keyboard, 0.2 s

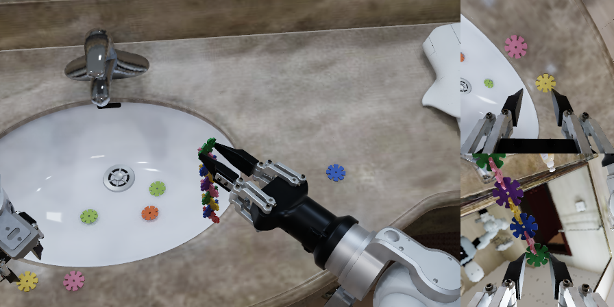R -20 685 419, -77 0 64, -59 -38 -71, 31. L -308 933 372, 1 100 3, -60 3 -80, 44. Camera 963, 0 85 52, 100 0 0

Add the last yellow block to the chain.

R> x14 L> a1
